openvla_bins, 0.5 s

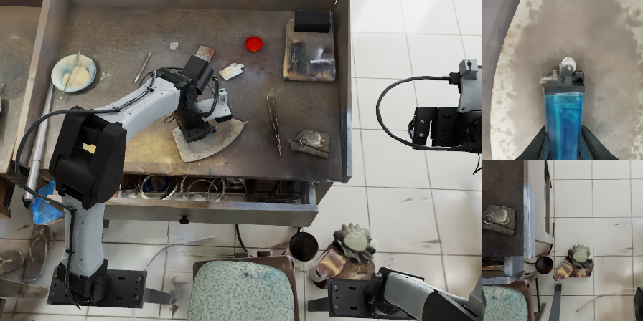R 347 -55 660, 1 -11 99, 100 3 0, 98. L -110 -72 986, 12 32 94, 42 84 -34, 20. Camera 911, 0 -37 -93

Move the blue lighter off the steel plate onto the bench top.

128 128 128 128 128 128 255 113 111 99 147 130 109 36
